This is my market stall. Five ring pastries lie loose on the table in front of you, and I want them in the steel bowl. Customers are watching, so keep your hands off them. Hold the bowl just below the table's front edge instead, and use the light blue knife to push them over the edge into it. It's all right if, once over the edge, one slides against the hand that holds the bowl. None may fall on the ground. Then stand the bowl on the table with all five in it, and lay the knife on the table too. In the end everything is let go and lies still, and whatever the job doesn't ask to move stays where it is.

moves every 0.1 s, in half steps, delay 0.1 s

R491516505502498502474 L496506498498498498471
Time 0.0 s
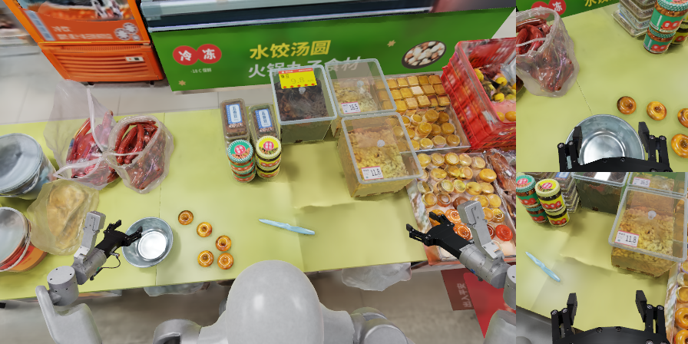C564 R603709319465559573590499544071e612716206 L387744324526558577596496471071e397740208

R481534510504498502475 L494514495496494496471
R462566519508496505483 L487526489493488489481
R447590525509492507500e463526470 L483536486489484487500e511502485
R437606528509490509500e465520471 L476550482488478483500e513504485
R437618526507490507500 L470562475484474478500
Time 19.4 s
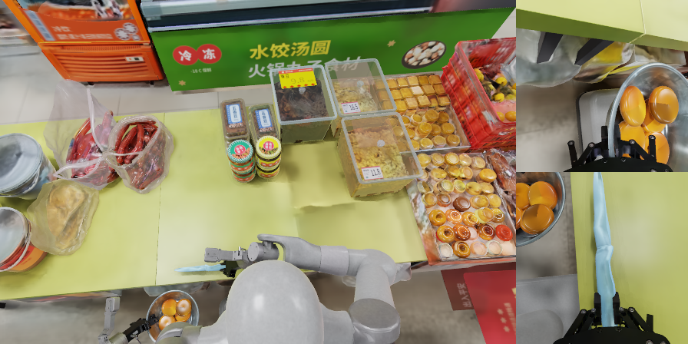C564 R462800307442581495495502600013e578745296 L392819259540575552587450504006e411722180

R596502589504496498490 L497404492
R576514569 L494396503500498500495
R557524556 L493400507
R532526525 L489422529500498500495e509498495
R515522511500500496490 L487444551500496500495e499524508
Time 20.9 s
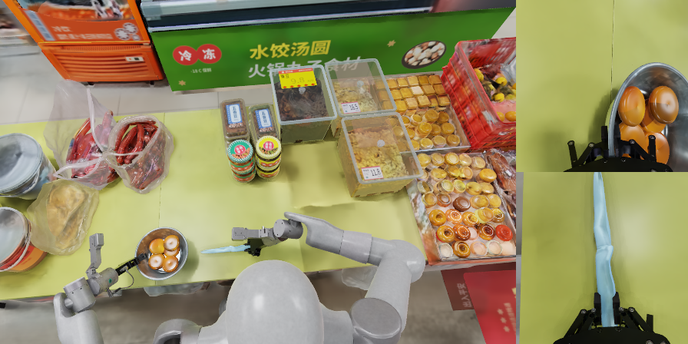C564 R479805322443582496493500600013e591735299 L382793313532575558584449519006e397736204

L496530526
L495520510e480478504
L496510502e482474496
L496506496
L498504498
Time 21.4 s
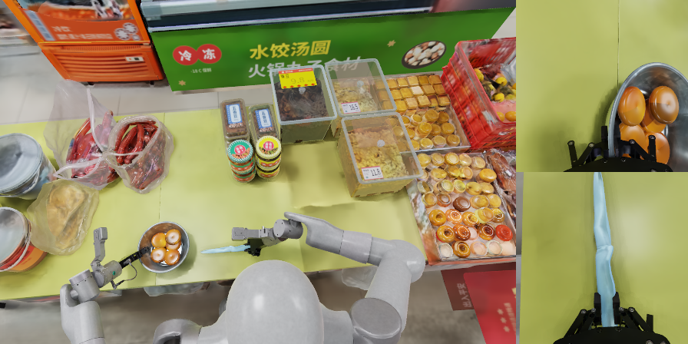C564 R479805322443582496493500600013e591735299 L382798317532574559584449519006e394735208

L496502498
L496502498
L498502498
L498502500
hold
R500500500500500500532 L498502500498498502517
R500500500500500500532 L496504498498498502517
R500500500500500500527 L496504498500500500514
R500500500500500500509 L494504499e482474498
R504484500500500500528 L489492487e481462488
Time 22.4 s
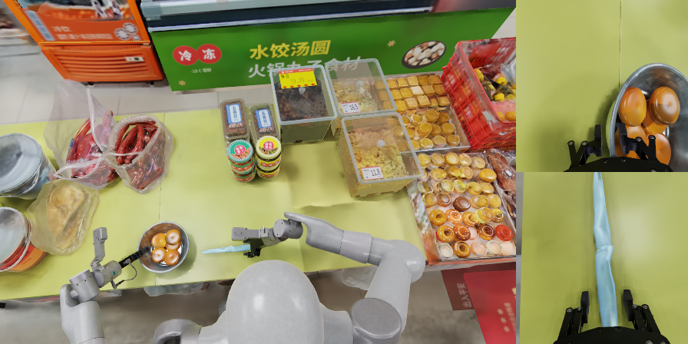C564 R479805322443582496493500600043e591734299 L381798317532574559584449519021e393734208

R506470501500500500527 L484480472
R514438503500500502518 L481454464498500500540
R520418504 L480434458500500500540
R523416508 L481424464500500502538e495448463
R526424506 L487426469500498502519e495446467
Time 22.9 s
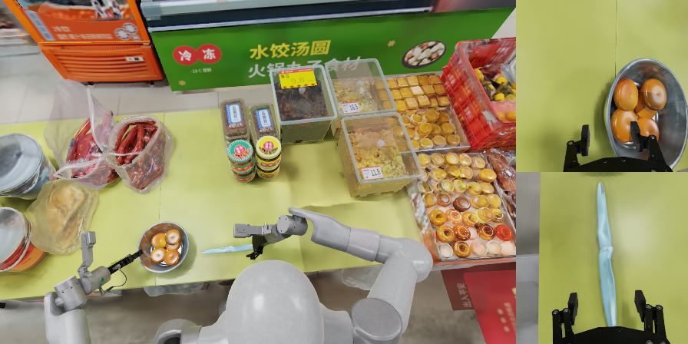C564 R482791321443582495492501600070e595730299 L377785309532574559583448519063e391726202

R522446506 L492446475498500502508
R513462507e513492495 L496466484
R506482503e504500496 L499484492
R502496500 L500494496e496482496
R502502498 Le494484497
